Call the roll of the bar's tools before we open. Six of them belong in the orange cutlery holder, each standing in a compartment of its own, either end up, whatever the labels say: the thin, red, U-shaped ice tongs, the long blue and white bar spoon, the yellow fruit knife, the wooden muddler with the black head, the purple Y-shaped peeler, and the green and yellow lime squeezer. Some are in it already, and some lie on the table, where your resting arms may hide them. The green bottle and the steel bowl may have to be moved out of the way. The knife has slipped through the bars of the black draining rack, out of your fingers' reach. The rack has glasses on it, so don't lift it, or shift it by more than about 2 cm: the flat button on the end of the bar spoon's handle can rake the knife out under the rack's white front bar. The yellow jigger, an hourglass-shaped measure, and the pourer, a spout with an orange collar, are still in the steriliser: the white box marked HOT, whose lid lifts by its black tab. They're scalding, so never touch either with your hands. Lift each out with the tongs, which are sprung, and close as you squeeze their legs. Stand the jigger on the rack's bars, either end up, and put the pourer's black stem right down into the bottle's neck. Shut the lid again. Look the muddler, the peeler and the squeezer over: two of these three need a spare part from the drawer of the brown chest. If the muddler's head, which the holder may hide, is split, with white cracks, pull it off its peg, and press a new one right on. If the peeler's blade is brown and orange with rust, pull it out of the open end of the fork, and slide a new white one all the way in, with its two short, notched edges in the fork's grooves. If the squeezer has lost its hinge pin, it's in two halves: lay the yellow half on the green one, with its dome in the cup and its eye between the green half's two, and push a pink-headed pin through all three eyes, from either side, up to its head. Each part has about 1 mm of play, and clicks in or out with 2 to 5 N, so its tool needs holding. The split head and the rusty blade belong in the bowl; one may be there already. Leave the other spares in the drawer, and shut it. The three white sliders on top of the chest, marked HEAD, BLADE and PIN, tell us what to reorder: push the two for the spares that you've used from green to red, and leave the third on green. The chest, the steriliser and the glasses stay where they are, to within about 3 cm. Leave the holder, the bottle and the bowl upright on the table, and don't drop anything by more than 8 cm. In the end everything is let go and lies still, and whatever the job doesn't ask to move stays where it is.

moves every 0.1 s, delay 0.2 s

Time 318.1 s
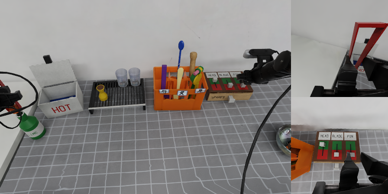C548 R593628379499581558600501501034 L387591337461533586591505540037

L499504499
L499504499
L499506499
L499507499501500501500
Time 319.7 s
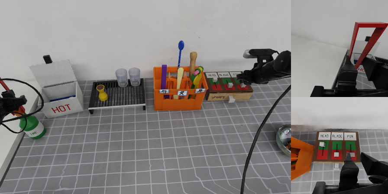C548 R593628379499581558600501501034 L387596338461531586592505540037

L500506497
L500505498
L500505498
L500504499
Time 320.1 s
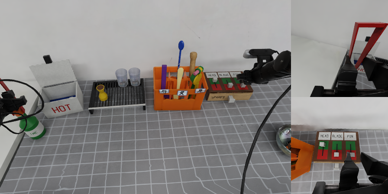C548 R593628379499581558600501501034 L387596338461531587592505540037

L500504499
L500504499
L500504499
L500504499
L500504499
L500503499
L500503499
L500503499
L500503499
L500503499
L500503499
L500502500
L500502500
L500502500
L500502500
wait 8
L500500499500500500514
L500500500500500500505
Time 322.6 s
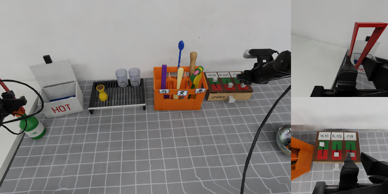C548 R593628379499581558600501501034 L387596338461531587592505540037

L500493502503500501500
L499480505507500502500
L499478506508500503500
L499481505507500502500
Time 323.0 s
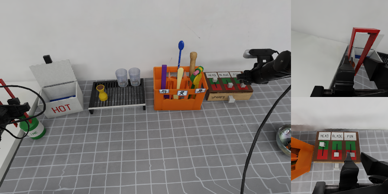C548 R593628379499581558600501501034 L387603336461539584592505540043

L499484504505500502500
L499490502503500501500
L500496501
hold
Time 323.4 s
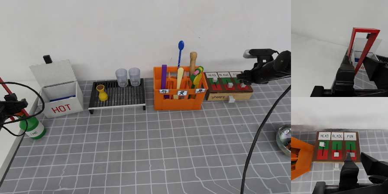C548 R593628379499581558600501501034 L387598337461533586591506540043

hold
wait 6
L502499495
L504497490
L506494484
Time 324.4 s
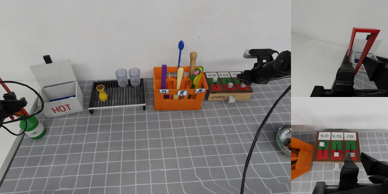C548 R593628379499581558600501501034 L387597337460532586591505540043

L508495480
L508490479496500500500
L506485478495500500500
L500490483491500504500
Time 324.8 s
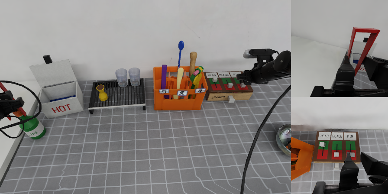C548 R593628379499581558600501501034 L389592333461529587592505540043

L493494488488500507500
L487501492484501511500
L484505492482501514500
L483507492480502515500
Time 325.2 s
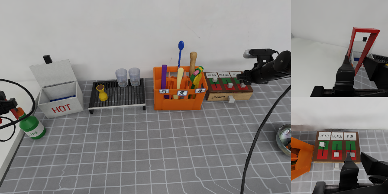C548 R593628379499581558600501501034 L389588328459534585591513539043

L482509492479503515500
L486513493479505513500
L490517494478506512500
L498521496478509511500
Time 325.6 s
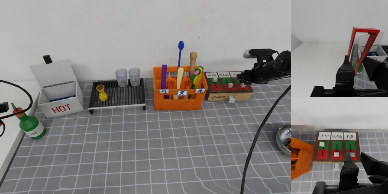C548 R593628379499581558600501501034 L384587326455542579588534532043

L504523498479511509500
L510525500480512508500
L513527501480513507500
L518528503480514506500
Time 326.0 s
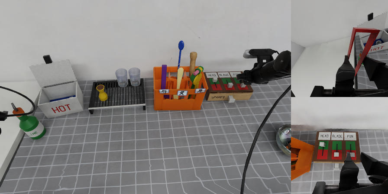C548 R593628379499581558600501501034 L383592325457552574585552513043

L520529504480515506500
L524530504480515505500
L526531504480516505500
L527531502481516505500
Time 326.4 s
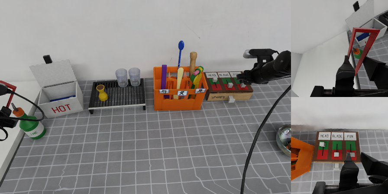C548 R593628379499581558600501501034 L389599326464563569581558490043

L527531500482517505500
L527530498482517505500
L527530496482518505500
L527530493482518506500
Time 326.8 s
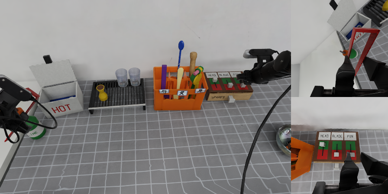C548 R593628379499581558600501501034 L398607328472572563573559465043

L527529491482518506500
L526529489482517506500
L524529486481518506500
L522528484482518506500
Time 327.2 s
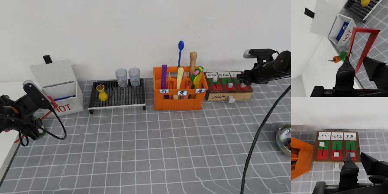C548 R593628379499581558600501501034 L407614328479580556559556442043

L521527483482518507500
L521526483482518507500
L520526483482518507500
L517526485481519507500
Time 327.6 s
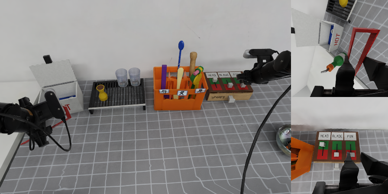C548 R593628379499581558600501501034 L415620325484586548542550424043

L516525487481518507500
L515523490482518508500
L514521493483518508500
L511520499483518509500
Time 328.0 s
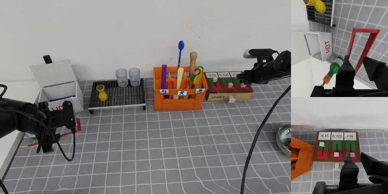C548 R593628379499581558600501501034 L421626322486592536521539410043

L508520503482518509500
L502519512482517509500
L498519518482516510500
L494522521482514509500
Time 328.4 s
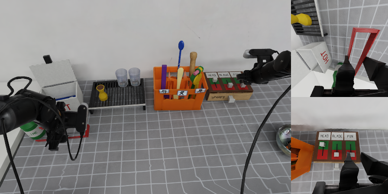C548 R593628379499581558600501501034 L425631325484595525500526403043

L491523519484512508500
L491520511487509506500
L493520504490506504500
L494520500492504503500
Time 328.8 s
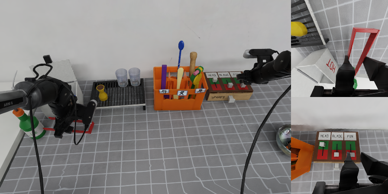C548 R593628379499581558600501501034 L425637335480597516484512402043

L495516497493502503500
L495515496494502502500
L496514495495501502500
L497514495496501501500
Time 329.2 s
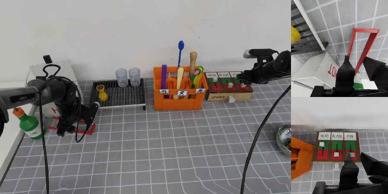C548 R593628379499581558600501501034 L424642337478597511479507402043

L496513495497500501500
L497513495497500501500
L496514493496500501500
L496515491496500501500
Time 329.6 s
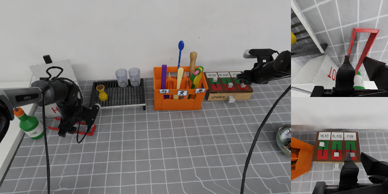C548 R593628379499581558600501501034 L424645338478597511478506403043

L496514490496500501500
L496511490496499501500
L496509490495499501500
L496507490495499501500
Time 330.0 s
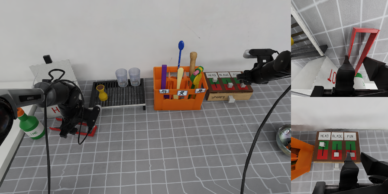C548 R593628379499581558600501501034 L424647338478597512478507403043

L496507490495500501500
L496506490496500501500
L496506491496500501500
L497505491496500501500
L498504493497500501500
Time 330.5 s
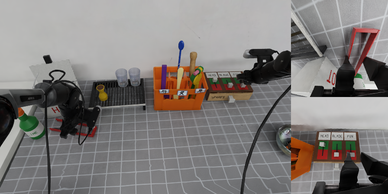C548 R593628379499581558600501501034 L424648338478597511478506403043

L498502495
L498501497
L499500498
hold
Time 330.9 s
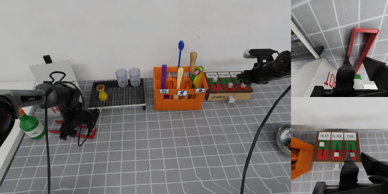C548 R593628379499581558600501501034 L424649337477597509478504402043

hold
hold
L500500500500500500531
L500500500500500500531
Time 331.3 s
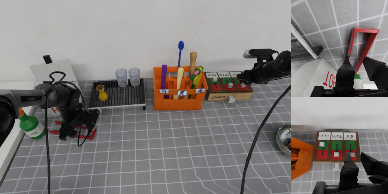C548 R593628379499581558600501501034 L423649336477597508478503402043

L500500500500500500517
hold
hold
hold
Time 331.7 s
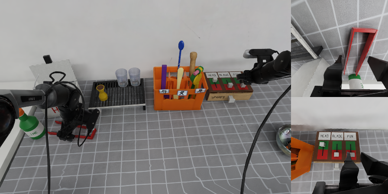C548 R593628379499581558600501501034 L423649336477597508478503402073

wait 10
L505495499500500503492
L509491498500500505492
L517492497501499510495
L522493499503498512500
L522494500504498512500
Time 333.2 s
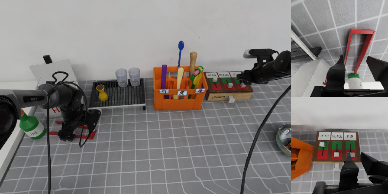C548 R593628379499581558600501501034 L424648335473596507478501402066

L515496500503498509500
L512499500502498508500
L511500501502498507500
L511501501502498506500
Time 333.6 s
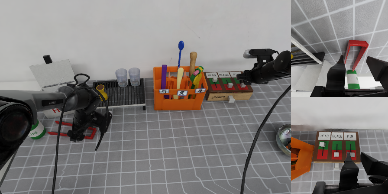C548 R593628379499581558600501501034 L430647334461592509479501402065

L511500502502499505500
L510500502502499505500
L508502502502499504500
L507504502501499503500
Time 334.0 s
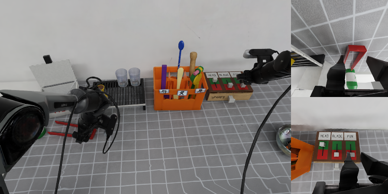C548 R593628379499581558600501501034 L433647334455589509480500402065

L505503503
L504501503
L503500503
L503499503
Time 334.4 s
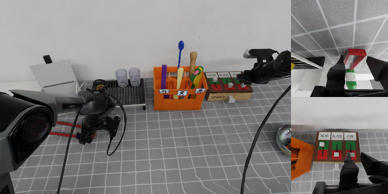C548 R593628379499581558600501501034 L434648333452587509481500402065

L503499503
L502499503
hold
hold
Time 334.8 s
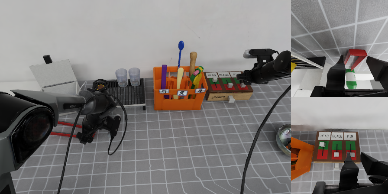C548 R593628379499581558600501501034 L435648334451587510481500402065

hold
hold
L500500500500500500468
L500500500500500500468
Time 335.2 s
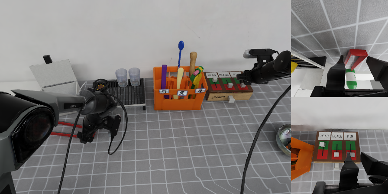C548 R593628379499581558600501501034 L435648334451587510481501402065

L500500500500500500483
L500500500500501500495
L500500500500500500495
L500500500500500500495
